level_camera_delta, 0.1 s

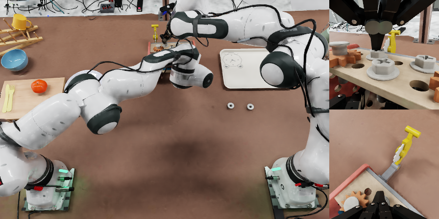R -20 887 824, -40 90 14, 70 21 68, 0. L -12 960 793, -50 42 75, 86 15 49, 32. Camera 1049, -2 90 44, 100 2 0

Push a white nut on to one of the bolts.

R501508495495497497500 L500500501501500500468
